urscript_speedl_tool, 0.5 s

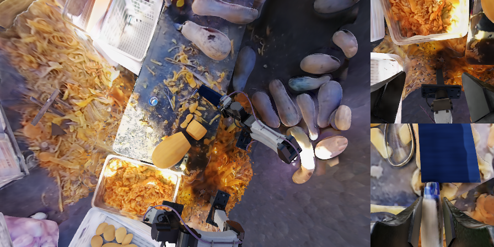R 233 1286 263, -56 63 53, 70 1 72, 30. L -73 1009 -303, -42 89 17, 37 0 93, 87. Camera 1307, 0 99 13, 100 0 0

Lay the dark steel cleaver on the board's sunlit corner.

speedl(in_tool([0.055, -0.001, -0.041, -0.01, 0.04, 0.00]), a=5) # right
rq_move(255) # right
speedl(in_tool([0.000, 0.000, 0.000, 0.00, 0.00, 0.00]), a=5) # left
rq_move(0) # left
